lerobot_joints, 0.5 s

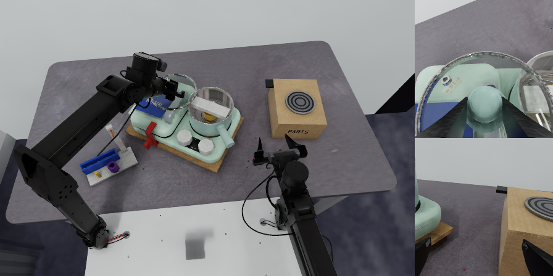R joints 4 2 0 -3 2 -3, 243 -293 138, 99 3 -12, 4 -100 5, 88. L joints -33 98 95 -36 -3 0, 417 35 251, 64 -40 -66, -53 -85 0, 33. Camera -146 -44 865, 50 -3 -87, -9 -100 -1
{"right_j1.pos": 4.4, "right_j2.pos": 2.2, "right_j3.pos": 0.0, "right_j4.pos": -3.4, "right_j5.pos": 2.2, "right_j6.pos": -2.6, "right_grip.pos": 100, "left_j1.pos": -33.4, "left_j2.pos": 98.0, "left_j3.pos": 94.5, "left_j4.pos": -35.7, "left_j5.pos": -2.6, "left_j6.pos": -0.3, "left_grip.pos": 38}

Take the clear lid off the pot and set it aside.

{"right_j1.pos": 4.4, "right_j2.pos": 2.2, "right_j3.pos": 0.0, "right_j4.pos": -3.4, "right_j5.pos": 2.2, "right_j6.pos": -2.6, "right_grip.pos": 100, "left_j1.pos": -26.3, "left_j2.pos": 93.7, "left_j3.pos": 88.2, "left_j4.pos": -30.8, "left_j5.pos": -2.3, "left_j6.pos": -0.7, "left_grip.pos": 18}
